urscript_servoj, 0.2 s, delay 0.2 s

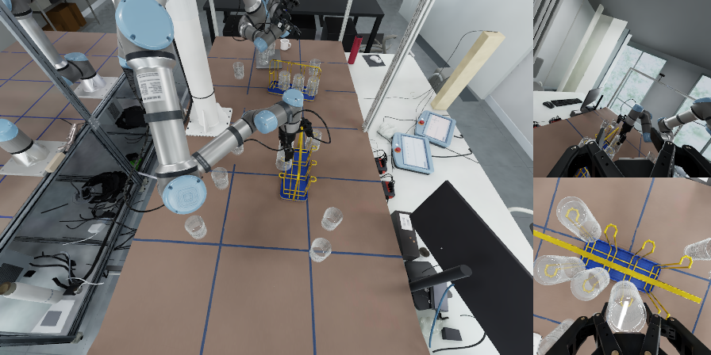R joints 57 -79 117 -98 126 27, 466 -427 199, 0 0 -100, 27 -96 0, 71. L joints -44 -125 -107 -169 -104 -60, 469 9 534, 31 -95 -7, -81 -31 50, 88. Camera 403 -1122 1004, -2 57 -82, 100 5 1
servoj([0.9863, -1.3875, 2.0336, -1.7134, 2.1938, 0.4638]) # right
rq_move(49) # right
servoj([-0.7701, -2.1792, -1.8686, -2.9529, -1.8221, -1.0397]) # left
rq_move(0) # left

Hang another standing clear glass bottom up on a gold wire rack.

servoj([0.9459, -1.4069, 1.9763, -1.6154, 2.1759, 0.5043]) # right
rq_move(137) # right
rq_move(1) # left
